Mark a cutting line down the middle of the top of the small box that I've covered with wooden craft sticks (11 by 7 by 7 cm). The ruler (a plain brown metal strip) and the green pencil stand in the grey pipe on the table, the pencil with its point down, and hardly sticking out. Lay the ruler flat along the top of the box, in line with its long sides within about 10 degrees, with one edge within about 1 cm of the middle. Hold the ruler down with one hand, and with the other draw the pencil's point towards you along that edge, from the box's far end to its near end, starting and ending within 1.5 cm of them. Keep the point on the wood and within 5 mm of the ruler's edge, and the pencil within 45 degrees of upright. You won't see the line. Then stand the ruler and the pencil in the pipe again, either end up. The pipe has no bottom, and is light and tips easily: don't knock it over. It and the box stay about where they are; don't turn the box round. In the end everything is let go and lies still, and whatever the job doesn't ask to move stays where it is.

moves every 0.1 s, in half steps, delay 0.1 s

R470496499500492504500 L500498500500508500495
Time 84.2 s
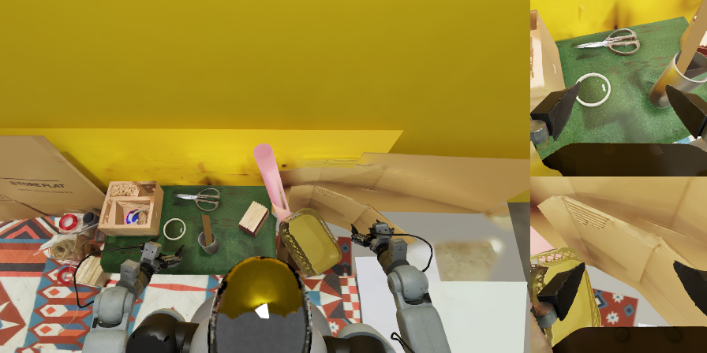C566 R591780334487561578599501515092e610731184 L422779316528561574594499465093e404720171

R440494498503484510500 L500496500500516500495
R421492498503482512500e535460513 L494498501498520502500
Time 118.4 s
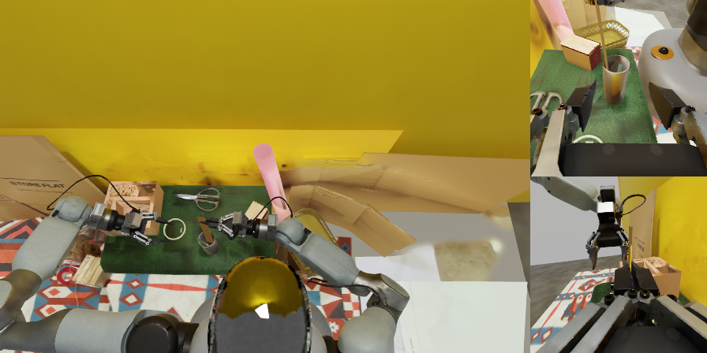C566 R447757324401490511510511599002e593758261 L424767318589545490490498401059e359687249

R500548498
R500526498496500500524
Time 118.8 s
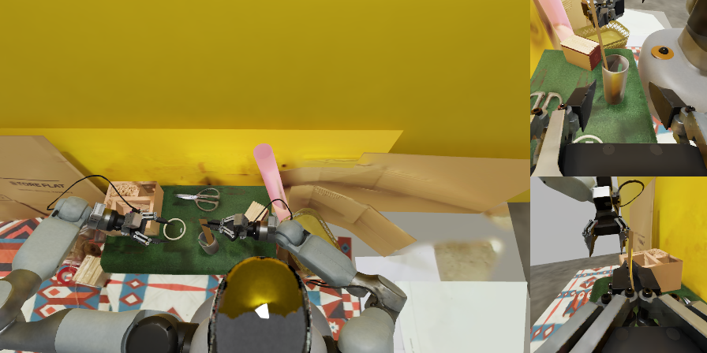C566 R448762325401490511509513599019e592759261 L424767318589545490490498401059e359687249

R498504496500500500506
R500504496
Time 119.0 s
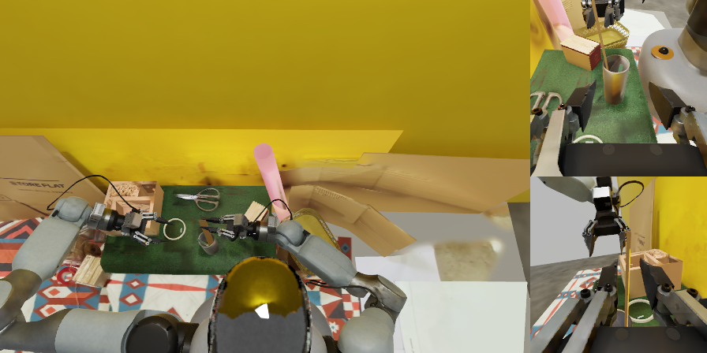C566 R447762325401490511510513599025e592759261 L424767318589545490490498401059e359687249

R499504494
R500504496
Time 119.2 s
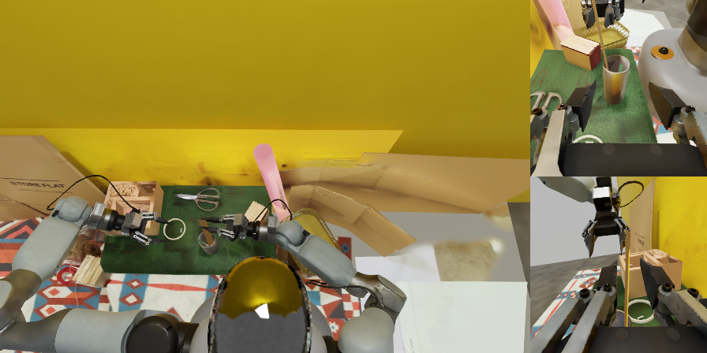C566 R447762325401490511510513599025e592759260 L424767318589545490490498401059e359687249

R525506493
R549508491
R565508491500500498514
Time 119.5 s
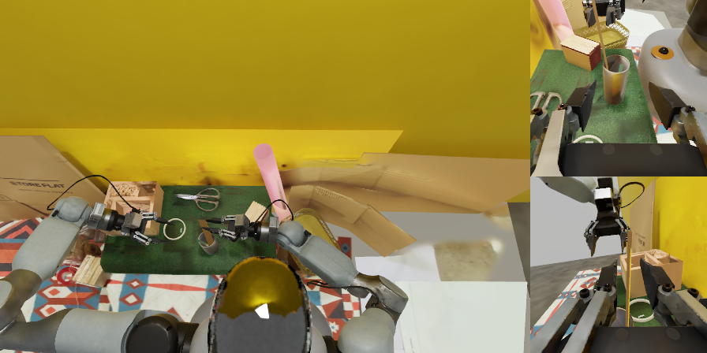C566 R452763324401490511509513599025e595758259 L424767318589545490490498401059e359687249

R559502490500500500514
R547500491500500500510e525492471
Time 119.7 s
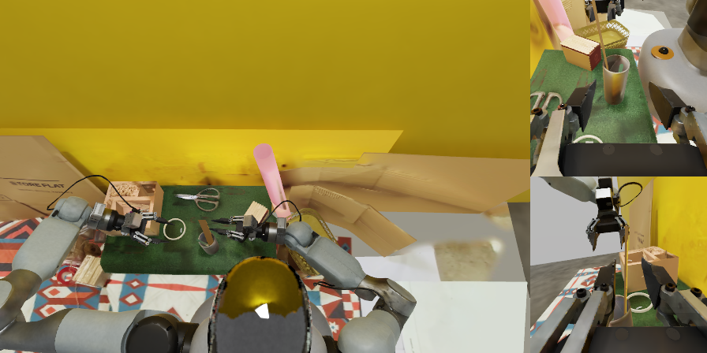C566 R458763324401490511510513599035e599756256 L424767318589545490490498401059e359687249

R537502492500498500525e518496476
R531500493500500500522
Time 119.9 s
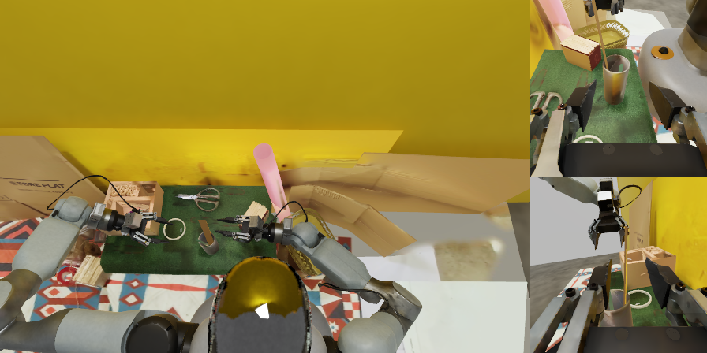C566 R462763323401490510509513599043e601755254 L424767318589545490490498401059e359687249

R528500497500500500517
R521500494500500500505
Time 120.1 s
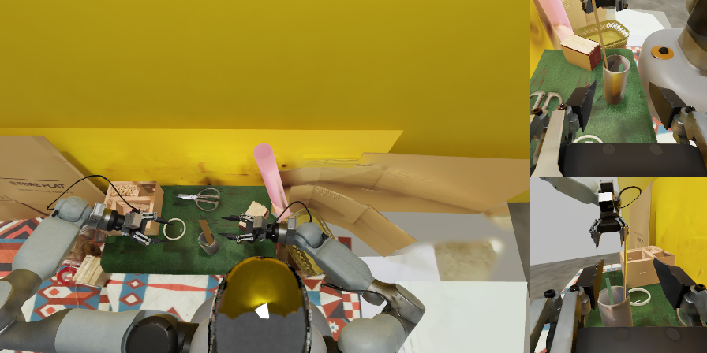C566 R465763323401490510509513599059e603755253 L424767318589545490490498401059e359687249

R518500496
R516500494
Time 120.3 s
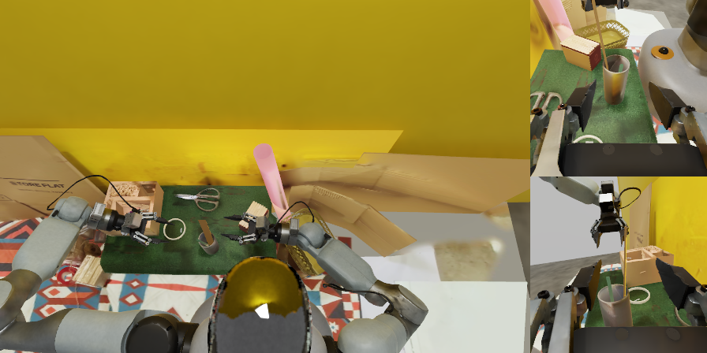C566 R466763323401490511509513599059e604754252 L424767318589545490490498401059e359687249

R516500494
R516500494
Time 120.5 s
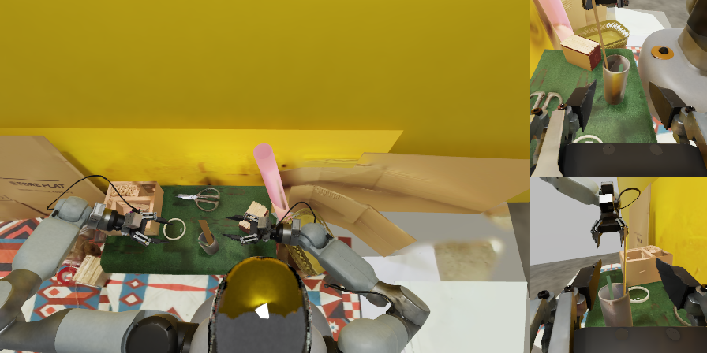C566 R468762322401490511509513599059e605753252 L424767318589545490490498401059e359687249

R516502496
R510502497
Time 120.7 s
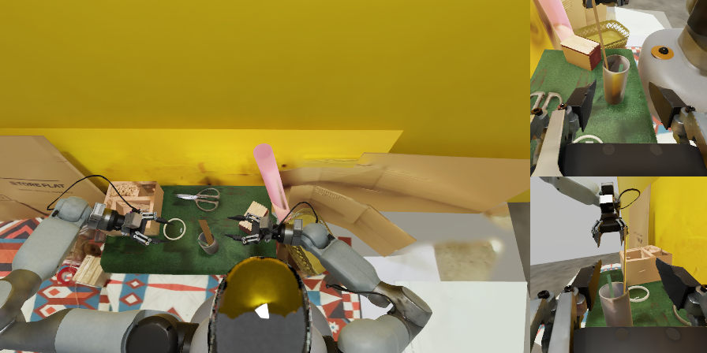C566 R469762322401490511509513599059e606753251 L424767318589545490490498401059e359687249

R504502498
R502502496
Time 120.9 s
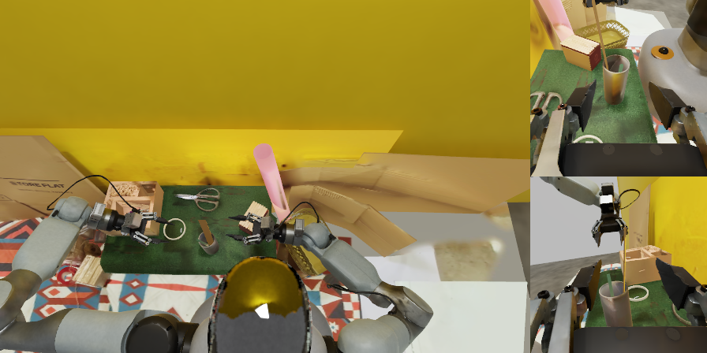C566 R469762322401490511509513599059e606753251 L424767318589545490490498401059e359687249

R502502496
hold
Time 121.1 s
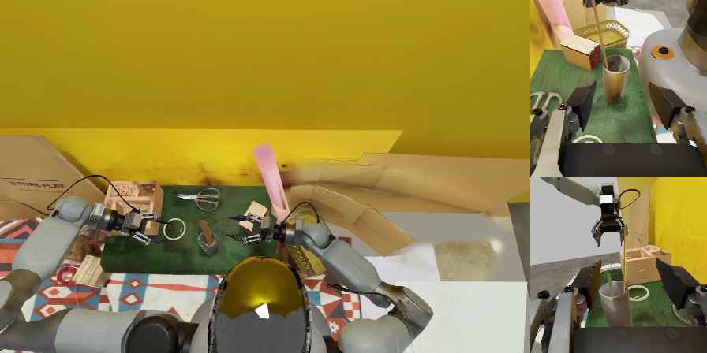C566 R470762322401490511509513599059e606753251 L424767318589545490490498401059e359687249

hold
hold
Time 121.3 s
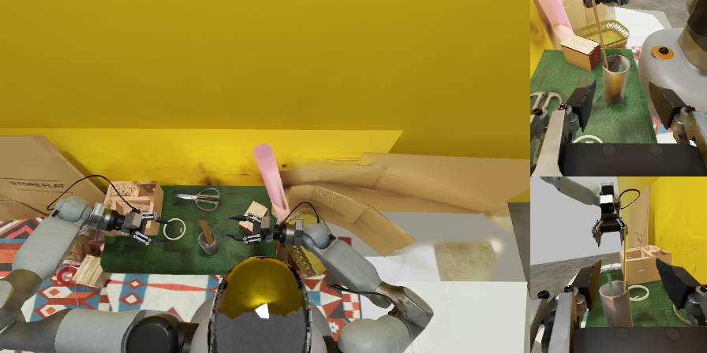C566 R470762322401490511509513599059e606753251 L424767318589545490490498401059e359687249

hold
hold
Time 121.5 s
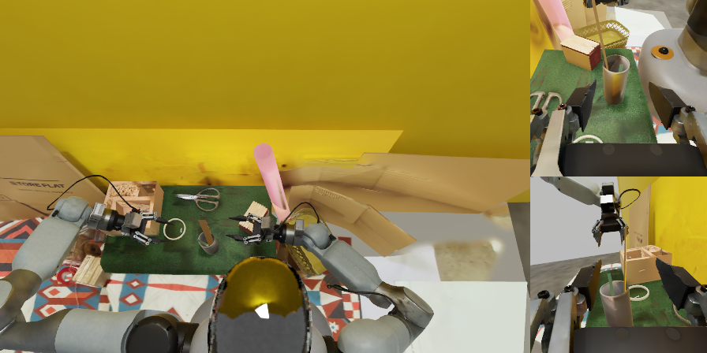C566 R470762322401490511509513599059e606753251 L424767318589545490490498401059e359687249

hold
hold
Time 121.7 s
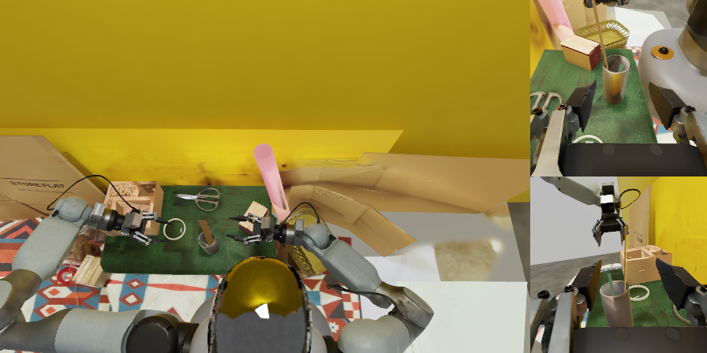C566 R470762322401490511509513599059e606753251 L424767318589545490490498401059e359687249

hold
hold
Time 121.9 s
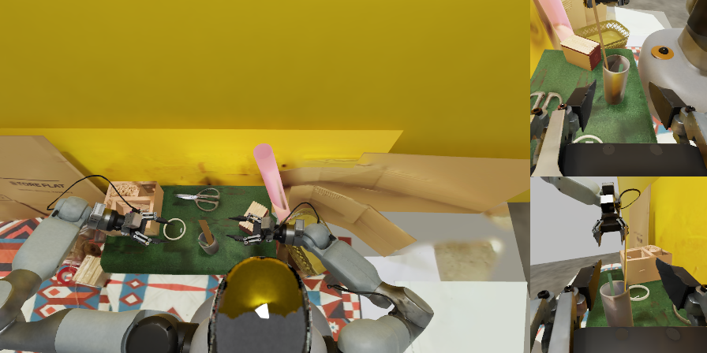C566 R470762322401490511509513599059e606753251 L424767318589545490490498401059e359687249

hold
hold
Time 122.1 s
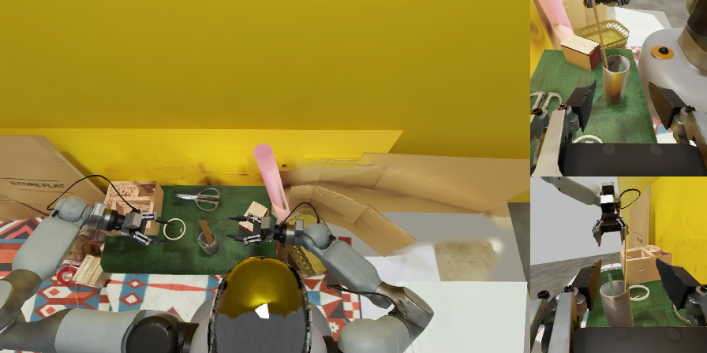C566 R470762322401490511509513599059e606753251 L424767318589545490490498401059e359687249

done
